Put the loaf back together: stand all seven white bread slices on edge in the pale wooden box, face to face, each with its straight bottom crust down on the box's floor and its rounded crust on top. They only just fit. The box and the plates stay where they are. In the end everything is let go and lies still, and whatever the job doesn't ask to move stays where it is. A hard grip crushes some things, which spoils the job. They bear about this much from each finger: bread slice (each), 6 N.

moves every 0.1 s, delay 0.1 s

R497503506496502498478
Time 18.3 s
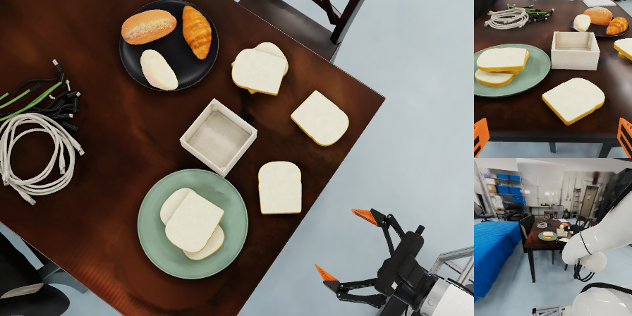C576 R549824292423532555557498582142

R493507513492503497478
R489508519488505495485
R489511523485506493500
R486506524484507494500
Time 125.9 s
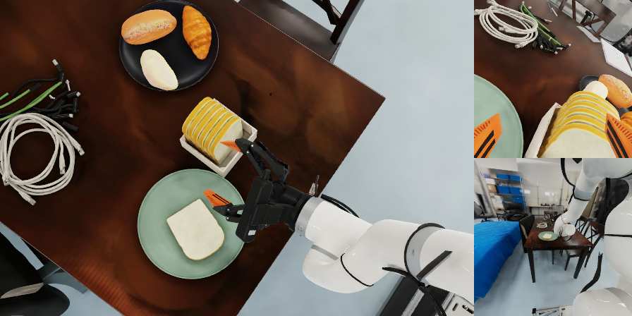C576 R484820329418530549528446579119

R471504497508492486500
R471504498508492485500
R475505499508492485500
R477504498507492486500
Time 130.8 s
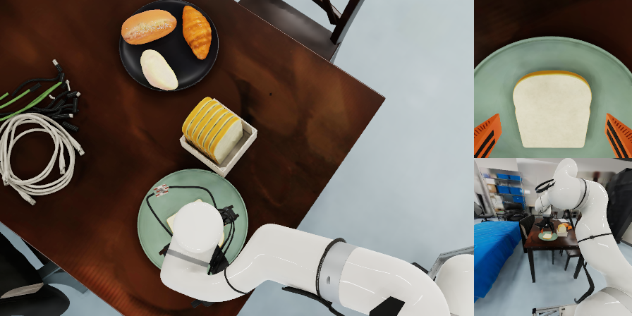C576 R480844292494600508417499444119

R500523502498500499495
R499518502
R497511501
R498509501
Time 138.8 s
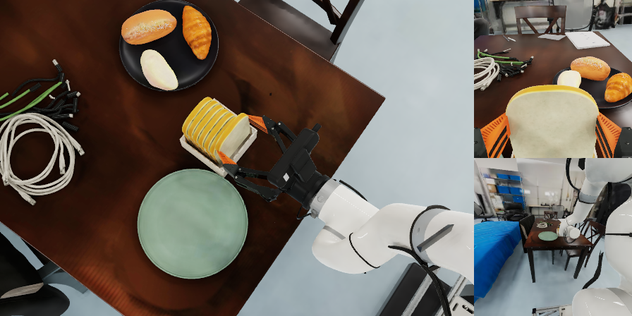C576 R496816346423519561562500579097

R499496501
R499498500
hold
hold
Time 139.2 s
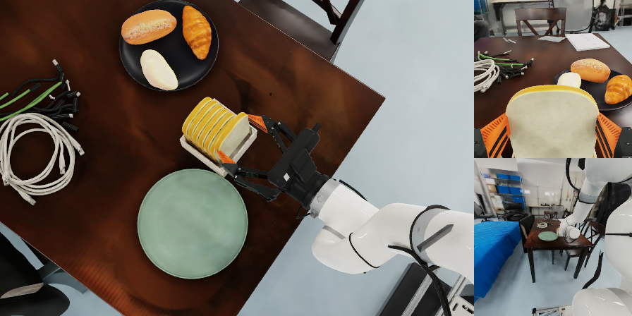C576 R496815347423518561562500579097

hold
R500514500
R500525500
R501529500
R501522500
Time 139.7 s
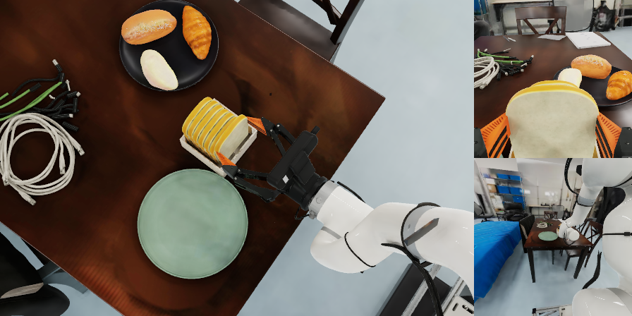C576 R496821347422517561562500579097

R501518501
R500515501
R500512501
R500510501
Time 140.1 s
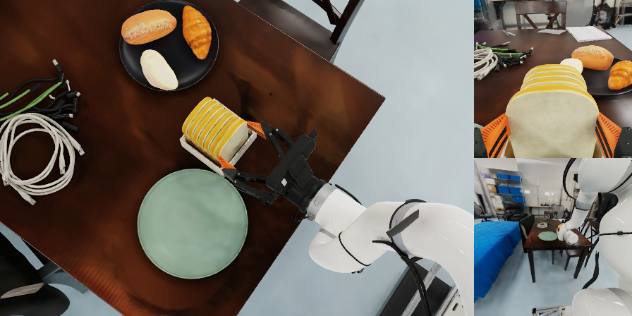C576 R496828347422517561562500579097

R500508501
R500506501
R500504501
R500505501
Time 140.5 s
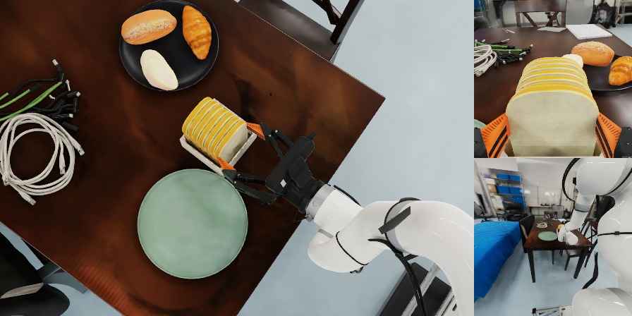C576 R495831347422517561562500579097

R500505501
R500504501
R500502501500500500505
R500502501500500500505
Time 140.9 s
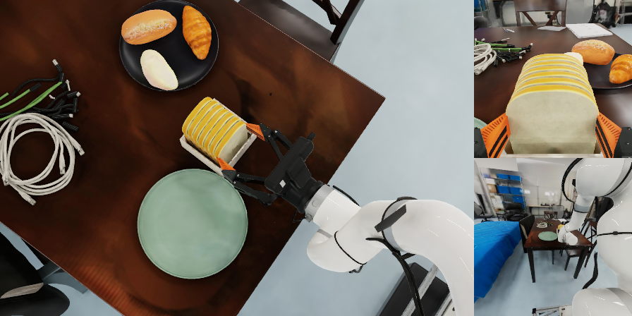C576 R495832347422517561562500579097

R500501501500500500522
R501500501500500500520
R501500501500500500513
hold
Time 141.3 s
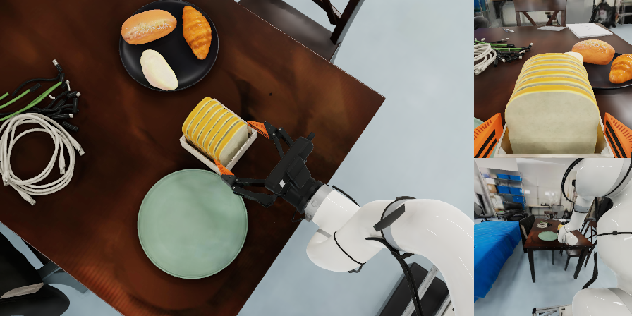C576 R495832347422517561562500579118

hold
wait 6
R507498494
R514495489
R522486483
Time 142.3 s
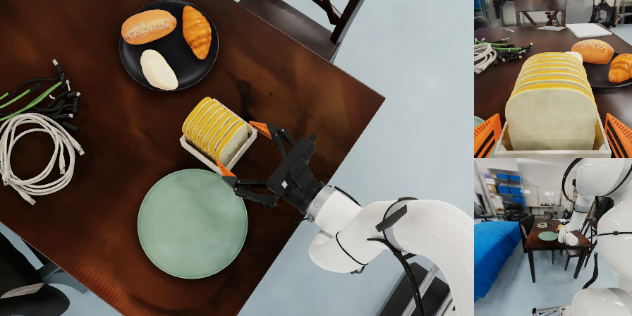C576 R497832346422517561562500579119

R527479479
R526468479
R524461481
R514476490
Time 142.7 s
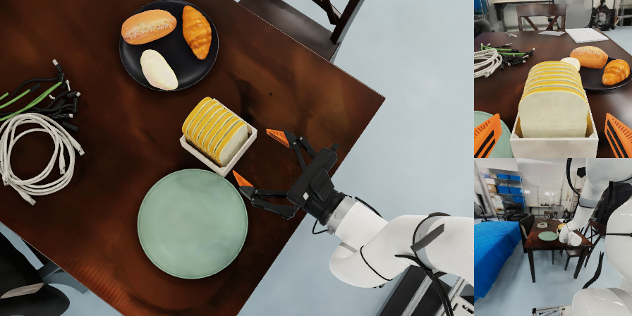C576 R507821338422517561562500579119

R505494497
R501505499
R501504499
R501504499
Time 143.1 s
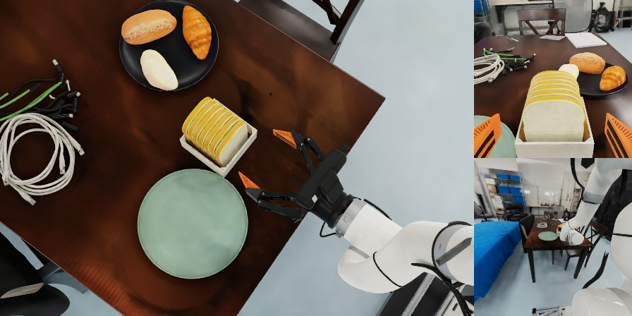C576 R509816337422516561562500579119

R500503499
R500502500
hold
hold
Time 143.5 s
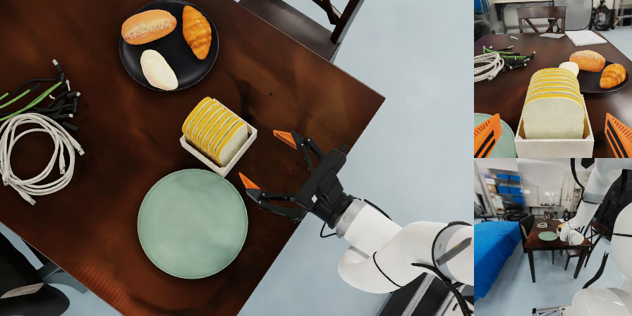C576 R509817337422517561562500579119

hold
hold
hold
hold
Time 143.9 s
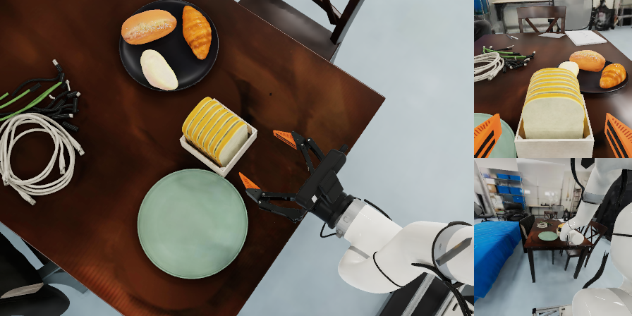C576 R509817337422517561562500579119

hold
hold
hold
hold
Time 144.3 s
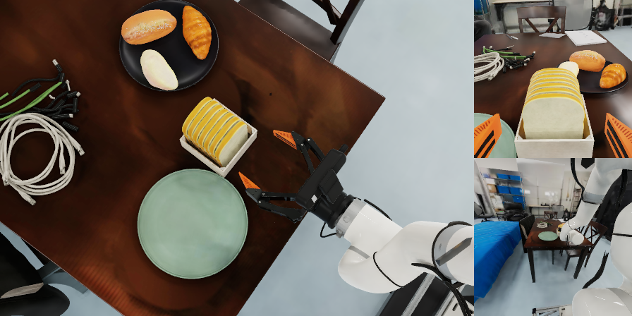C576 R509817337422517561562500579119

hold
hold
hold
hold
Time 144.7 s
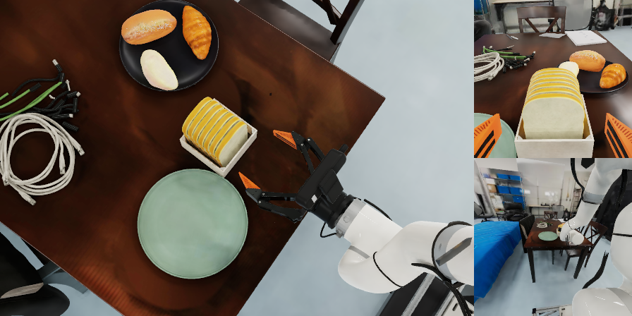C576 R509817337422517561562500579119

done
